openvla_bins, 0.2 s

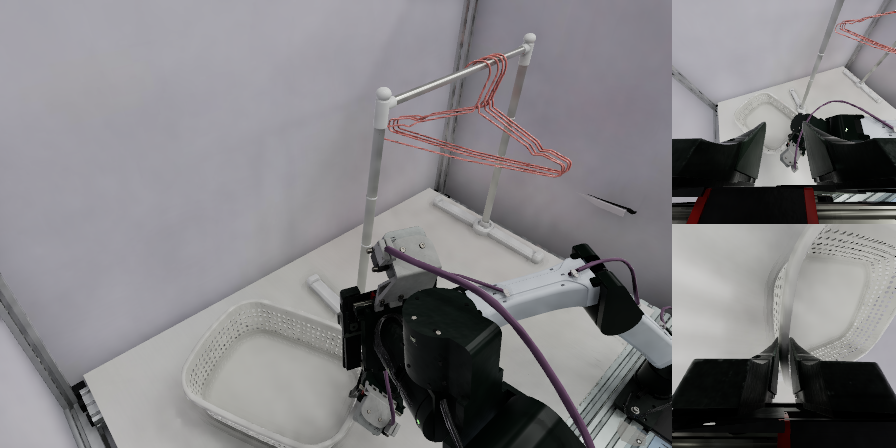R 38 313 817, -57 75 34, -80 -60 -3, 13. L 38 105 556, -32 -45 83, 95 -19 26, 56. Camera 829, 0 -79 -61

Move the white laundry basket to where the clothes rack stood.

125 132 133 128 130 129 0 128 128 128 128 128 128 169
